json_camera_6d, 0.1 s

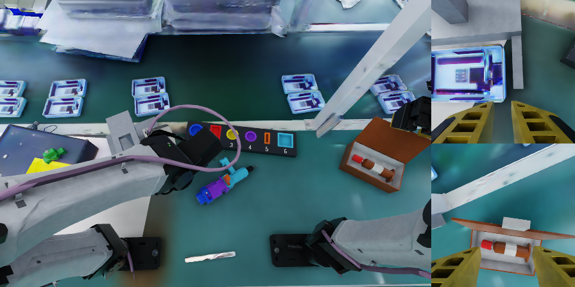R 454 -36 505, 9 15 98, 94 32 -14, 49. L -129 54 572, -33 -2 94, 89 -33 30, 16. Camera 590, 0 -41 -91
{"right": {"position": [0.454, -0.036, 0.505], "rotation": [0.339, -0.934, 0.116, 0.937, 0.323, -0.136], "gripper": 0.049}, "left": {"position": [-0.129, 0.054, 0.572], "rotation": [-0.311, -0.942, -0.127, 0.893, -0.335, 0.301], "gripper": 0.016}}

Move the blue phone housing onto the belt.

{"right": {"position": [0.462, -0.048, 0.498], "rotation": [0.464, -0.886, -0.010, 0.868, 0.456, -0.197], "gripper": 0.050}, "left": {"position": [-0.132, 0.050, 0.572], "rotation": [-0.300, -0.941, -0.156, 0.890, -0.335, 0.309], "gripper": 0.016}}
